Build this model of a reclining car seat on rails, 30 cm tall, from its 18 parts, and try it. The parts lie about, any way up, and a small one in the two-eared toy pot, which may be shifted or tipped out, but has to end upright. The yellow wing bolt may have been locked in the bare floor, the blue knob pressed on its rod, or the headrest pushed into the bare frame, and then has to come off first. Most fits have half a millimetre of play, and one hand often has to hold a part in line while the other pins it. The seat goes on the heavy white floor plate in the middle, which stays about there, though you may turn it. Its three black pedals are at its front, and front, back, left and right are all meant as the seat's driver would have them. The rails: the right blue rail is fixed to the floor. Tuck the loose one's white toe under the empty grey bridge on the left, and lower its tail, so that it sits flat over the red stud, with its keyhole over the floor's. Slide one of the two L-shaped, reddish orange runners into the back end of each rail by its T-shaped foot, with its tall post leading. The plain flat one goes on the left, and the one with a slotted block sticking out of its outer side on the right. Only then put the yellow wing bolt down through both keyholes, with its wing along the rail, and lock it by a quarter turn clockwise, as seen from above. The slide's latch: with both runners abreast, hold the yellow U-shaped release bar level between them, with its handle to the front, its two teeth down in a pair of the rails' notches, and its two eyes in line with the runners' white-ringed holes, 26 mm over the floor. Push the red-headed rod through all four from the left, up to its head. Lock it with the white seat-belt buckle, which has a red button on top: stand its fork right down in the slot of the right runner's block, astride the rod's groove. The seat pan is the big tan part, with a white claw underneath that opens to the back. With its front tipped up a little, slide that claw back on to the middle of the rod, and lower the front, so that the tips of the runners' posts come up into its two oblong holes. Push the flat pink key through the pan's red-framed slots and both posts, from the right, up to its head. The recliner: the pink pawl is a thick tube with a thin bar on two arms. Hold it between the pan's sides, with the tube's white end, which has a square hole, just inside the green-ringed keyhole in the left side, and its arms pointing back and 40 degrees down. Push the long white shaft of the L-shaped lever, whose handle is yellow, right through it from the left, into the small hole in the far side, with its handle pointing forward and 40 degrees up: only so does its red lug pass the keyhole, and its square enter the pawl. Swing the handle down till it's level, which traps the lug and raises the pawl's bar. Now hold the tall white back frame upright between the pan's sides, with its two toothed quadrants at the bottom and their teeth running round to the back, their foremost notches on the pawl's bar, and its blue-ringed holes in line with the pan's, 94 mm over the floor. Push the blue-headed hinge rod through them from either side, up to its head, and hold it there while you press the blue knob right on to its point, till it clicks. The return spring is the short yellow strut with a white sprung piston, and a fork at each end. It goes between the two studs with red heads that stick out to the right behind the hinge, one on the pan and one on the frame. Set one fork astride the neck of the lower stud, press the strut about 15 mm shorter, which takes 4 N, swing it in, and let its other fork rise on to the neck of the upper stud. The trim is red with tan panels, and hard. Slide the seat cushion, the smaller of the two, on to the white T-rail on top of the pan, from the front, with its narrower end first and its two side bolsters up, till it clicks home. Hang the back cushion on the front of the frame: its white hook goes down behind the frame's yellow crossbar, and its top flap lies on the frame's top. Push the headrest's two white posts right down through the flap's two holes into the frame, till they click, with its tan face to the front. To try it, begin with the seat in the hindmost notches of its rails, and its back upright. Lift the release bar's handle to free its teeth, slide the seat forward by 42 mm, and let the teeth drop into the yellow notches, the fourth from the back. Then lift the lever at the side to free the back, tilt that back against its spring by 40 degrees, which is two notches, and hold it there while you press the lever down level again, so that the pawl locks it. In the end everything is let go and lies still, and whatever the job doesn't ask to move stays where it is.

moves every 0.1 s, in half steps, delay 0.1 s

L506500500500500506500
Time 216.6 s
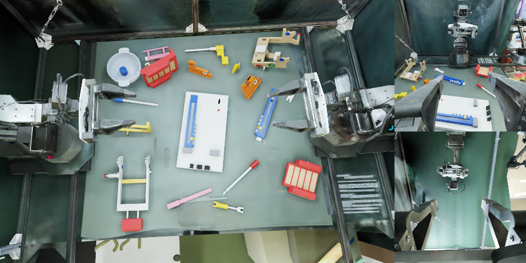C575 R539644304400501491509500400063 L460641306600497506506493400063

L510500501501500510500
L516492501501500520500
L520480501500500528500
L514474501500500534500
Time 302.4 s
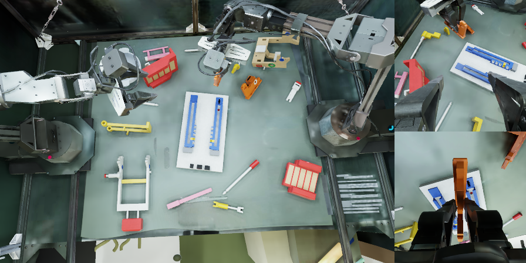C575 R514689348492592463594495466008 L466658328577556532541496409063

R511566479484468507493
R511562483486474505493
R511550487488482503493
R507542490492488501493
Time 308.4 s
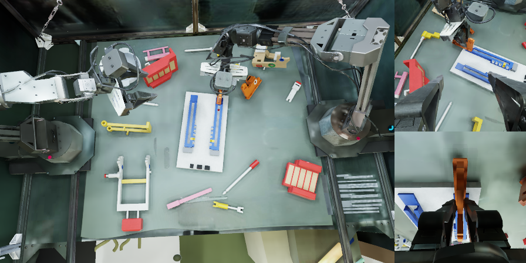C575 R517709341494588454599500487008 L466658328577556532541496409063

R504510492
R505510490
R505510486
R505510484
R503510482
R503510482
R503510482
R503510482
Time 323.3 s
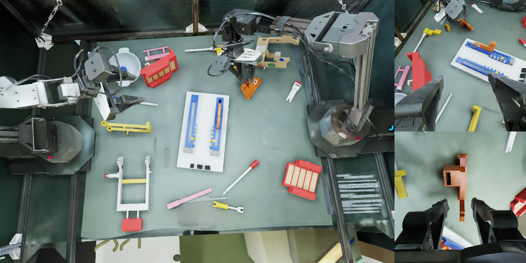C575 R541705352531580449567443453031 L458656326577555532541496409063

R502498506 L498510496
R501498508 L498510496
R501498508 L498510496
R502498506 L498512498
R501498508 L498512498
R501498508 L498510496
R501498508 L498510498
R501498508 L498510498
R501498508 L498510496
R501498508 L498510498
R501498508 L498512498
R500498508 L498510496
R502498506 L498510496
R502498506 L498510496
R500498506 L498510498
R502498506 L498512498
R502498506 L498512496
R502498506 L498510496
R502498506 L498510498
R502498506 L498510498
R500498504 L498510498
R500498506 L498510496
R500498504 L498510498
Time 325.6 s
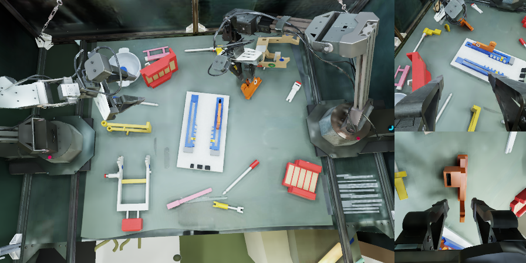C575 R541705353531580449567443453031 L458656325577555532541496409063

R500498504 L498510498
R500498504 L498510498
R502504498 L498510498
R506514492 L498510496
R509520489 L498512498
R509520487 L498510498
R507518486 L498510496
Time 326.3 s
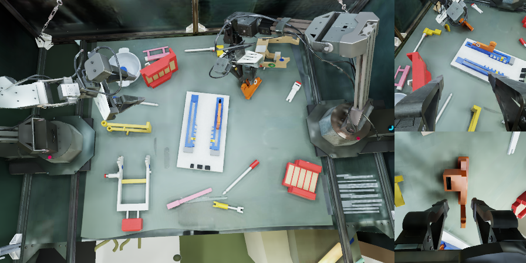C575 R543709352531580448567443452031 L458656325577555532541496409063

R505512488 L498512498
R503510488 L498510498
R501508488 L498510496
R501506488 L498510496
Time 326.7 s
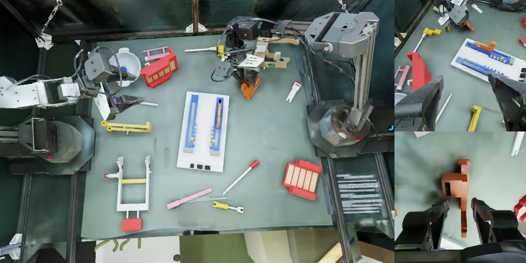C575 R544712350531580448567443452031 L458656325577555532541496409063

R499506488 L496512498
R501506488 L498510498
R499502490 L498512496
R496498494 L498512498
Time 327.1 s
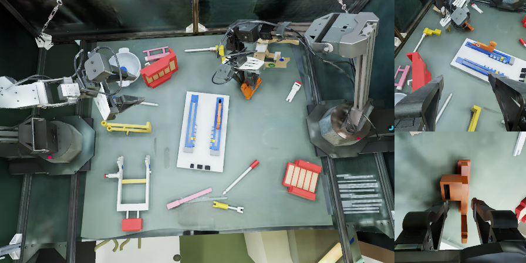C575 R545713349531580448567443452031 L458656325577555532541496409063

R496496496 L498510496
R496494496 L498510498
R496494494 L498510498
R496494494 L498510496
R496496496 L498512496
R496496496 L498512498
R496496496 L498510496
R496496496 L498510496
R496494496 L498510496
R494494496 L498510498
R496494496 L498510498
R496494496 L498510498
R496494496 L498510498
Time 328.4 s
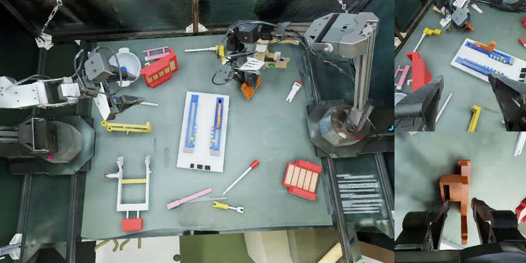C575 R545713349531580448567443452031 L458656325577555532541496409063

R496496496 L498510498
R496496494 L498510498
R496496498 L498510498
R496494498 L498510498
R498494498 L498510498
R496494498 L498510496
R496494498 L498510496
R498496498 L498510498
R496494498 L498510498
R496494498 L498510498
R498496498 L498510498
R496494500 L498510498
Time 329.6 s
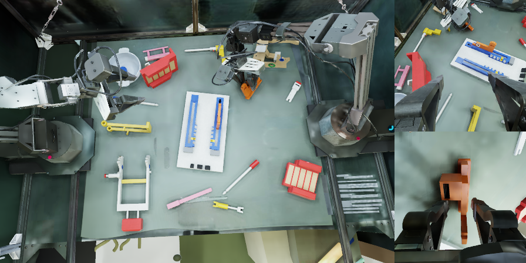C575 R545713349531580448567443452031 L458656325577555532541496409063

R496494498 L498510496
R496494498 L498510498
R498496498 L498510498
R498496498 L498510496
R496494498 L498510496
R496494498500500502468 L498510498
R496494498500500502468 L498510498
R498496500500498500482 L498512498
R498496500502498500492 L498510496
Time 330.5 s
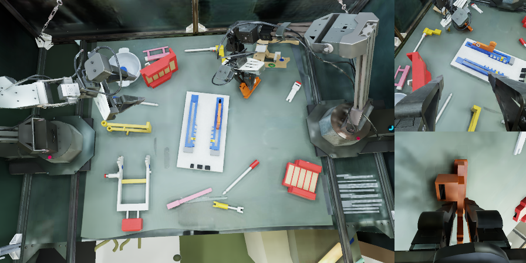C575 R545713348531580448567443452008 L458656325577555532541496409063

R496496500502498502493 L498510496
R496496498500500502493 L498510498
R498496500 L498510498
R498496500 L498510496
R496496500 L498510496
R496496500 L498510498
R498496500 L498510498
R496496500 L498510498
R496496500 L498510496
R496496500 L498510498
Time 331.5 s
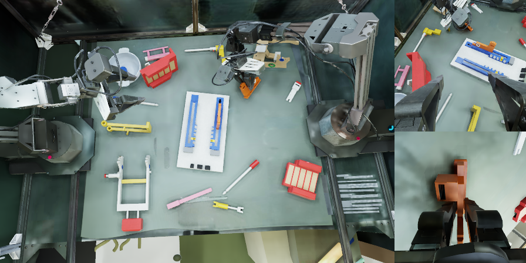C575 R545713348531580448567443452008 L458656325577555532541496409063

R496496500 L498510498
R496496500 L498512496
R496496500 L498510498
R496496500 L498512498
L498510496
L498510498
L498510498
R500486502 L498510496
R500472502 L498510496
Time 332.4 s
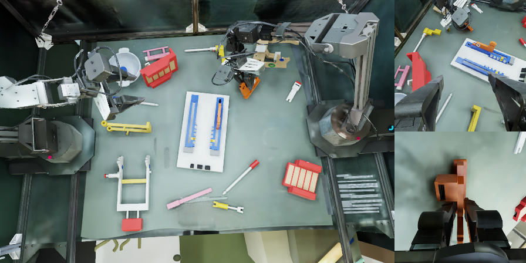C575 R544713348530580448567444452008 L458656325577555532541496409063

R492446503502498500493 L498510498
R484426505502496502493 L498510498
R465404510505492508493 L498510498
R455394511507490512493 L498510498
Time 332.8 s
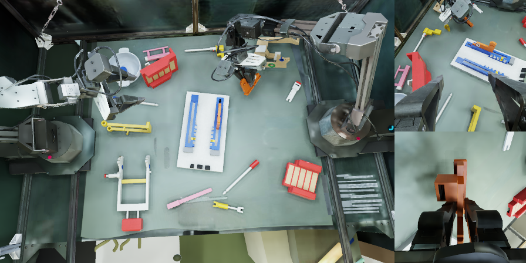C575 R542702349530581449570445454008 L458656325577555532541496409063

R445404511509486517493 L498510498
R437416508509484521493 L496512498
R428460505511482523493 L498510498
R422494503510478527493 L498512498
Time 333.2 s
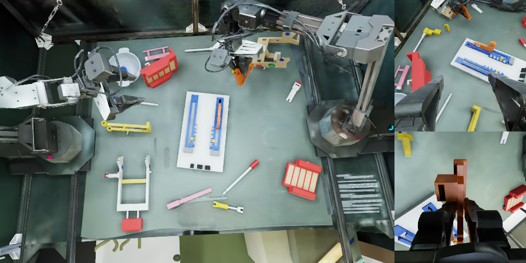C575 R532688350525586456580456458008 L458656325577555532541496409063

R436514502509482521493 L498510498
R436530502509484519493 L498510498
R428540503509482519493 L498512498
R432540504509484519493 L498510498
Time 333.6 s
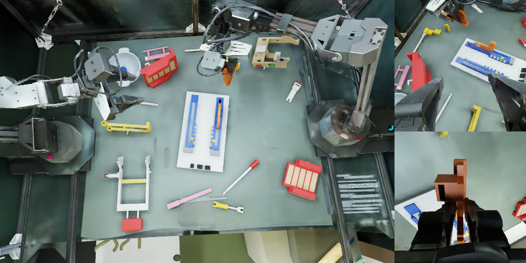C575 R520690350517592463590470467008 L458656325577555532541496409063

R428538497509482519493 L498510498
R424538497509480521493 L498510498
R430536498509482519493 L498510498
R432538496509484519493 L498512498
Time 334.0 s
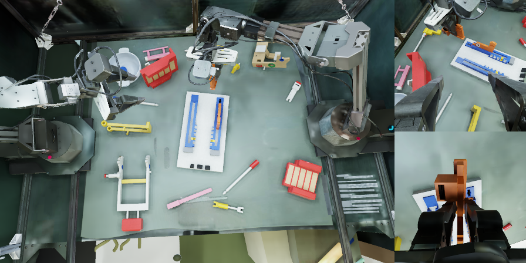C575 R508696349509595469596483477008 L458656325577555532541496409063

R436536496509486519493 L498512498
R442532494509486517493 L498510496
R456526497505490510493 L498510496
R468526498504494506493 L498510498
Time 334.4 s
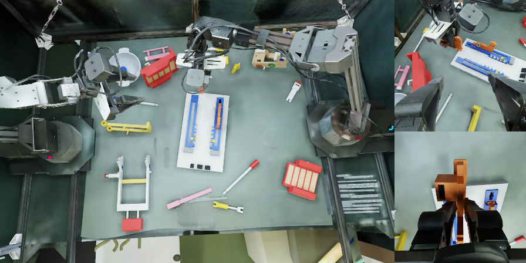C575 R499700348502596474599494486008 L458656326577555532541496409063

R478530501504496504493 L498510498
R480530501504496504493 L498510496
R484528501 L498510498
R488526499502498502493 L498510498
